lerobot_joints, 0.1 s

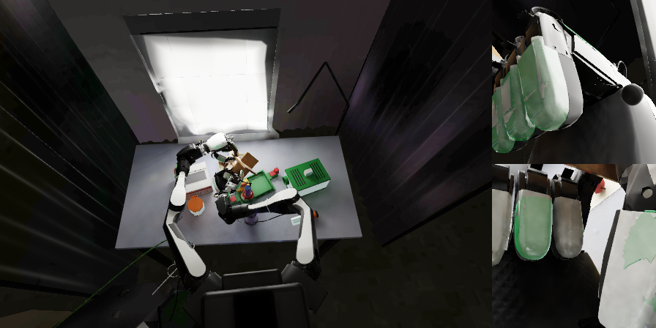R joints -28 -114 77 81 74 109, 487 11 174, 45 -79 -40, -76 -58 29, 7, tips 47 88 66, 47 55 69, 23 73 8, 36 71 -7, 49 71 -22. L joints 24 -97 138 -128 76 153, 539 24 219, -53 -75 -39, 57 -66 49, 7, tips 29 -89 73, 28 -54 75, 18 -73 13, 35 -70 1, 50 -70 -13. Camera -133 8 1280, 51 -2 -86, -9 -100 -2
{"right_j1.pos": -28.3, "right_j2.pos": -114.0, "right_j3.pos": 76.8, "right_j4.pos": 80.7, "right_j5.pos": 73.8, "right_j6.pos": 109.2, "right_grip.pos": 7, "right_thumb_x.pos": 47.1, "right_thumb_y.pos": 87.5, "right_thumb_z.pos": 66.3, "right_index_x.pos": 46.6, "right_index_y.pos": 55.3, "right_index_z.pos": 68.9, "right_middle_x.pos": 23.2, "right_middle_y.pos": 72.7, "right_middle_z.pos": 8.4, "right_ring_x.pos": 36.4, "right_ring_y.pos": 71.4, "right_ring_z.pos": -7.2, "right_little_x.pos": 49.0, "right_little_y.pos": 71.2, "right_little_z.pos": -21.6, "left_j1.pos": 23.6, "left_j2.pos": -97.0, "left_j3.pos": 138.4, "left_j4.pos": -127.5, "left_j5.pos": 75.9, "left_j6.pos": 152.9, "left_grip.pos": 7, "left_thumb_x.pos": 29.0, "left_thumb_y.pos": -89.2, "left_thumb_z.pos": 72.7, "left_index_x.pos": 27.7, "left_index_y.pos": -54.0, "left_index_z.pos": 74.7, "left_middle_x.pos": 17.7, "left_middle_y.pos": -73.1, "left_middle_z.pos": 12.6, "left_ring_x.pos": 34.7, "left_ring_y.pos": -70.1, "left_ring_z.pos": 1.3, "left_little_x.pos": 50.5, "left_little_y.pos": -70.4, "left_little_z.pos": -13.2}

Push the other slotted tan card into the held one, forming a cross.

{"right_j1.pos": -28.3, "right_j2.pos": -114.0, "right_j3.pos": 76.8, "right_j4.pos": 80.7, "right_j5.pos": 73.8, "right_j6.pos": 109.2, "right_grip.pos": 0, "right_thumb_x.pos": 47.2, "right_thumb_y.pos": 87.8, "right_thumb_z.pos": 66.3, "right_index_x.pos": 46.7, "right_index_y.pos": 55.1, "right_index_z.pos": 69.0, "right_middle_x.pos": 23.2, "right_middle_y.pos": 72.7, "right_middle_z.pos": 8.4, "right_ring_x.pos": 36.4, "right_ring_y.pos": 71.4, "right_ring_z.pos": -7.2, "right_little_x.pos": 49.0, "right_little_y.pos": 71.2, "right_little_z.pos": -21.7, "left_j1.pos": 24.0, "left_j2.pos": -98.0, "left_j3.pos": 139.3, "left_j4.pos": -127.5, "left_j5.pos": 75.9, "left_j6.pos": 153.3, "left_grip.pos": 0, "left_thumb_x.pos": 28.9, "left_thumb_y.pos": -89.7, "left_thumb_z.pos": 72.8, "left_index_x.pos": 27.7, "left_index_y.pos": -53.6, "left_index_z.pos": 74.8, "left_middle_x.pos": 17.7, "left_middle_y.pos": -73.1, "left_middle_z.pos": 12.5, "left_ring_x.pos": 34.7, "left_ring_y.pos": -70.1, "left_ring_z.pos": 1.3, "left_little_x.pos": 50.5, "left_little_y.pos": -70.4, "left_little_z.pos": -13.2}
